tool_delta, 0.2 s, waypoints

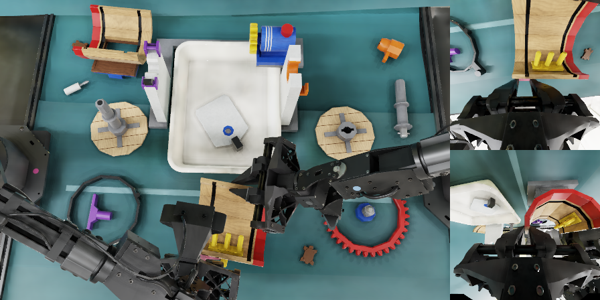R 16 682 147, -69 71 12, -19 -2 -98, 8. L -58 718 10, 6 97 22, 99 -3 -15, 25. Camera 785, -1 95 30, 100 1 0

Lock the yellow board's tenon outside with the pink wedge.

R500500500500500500492 L500507500500500500490
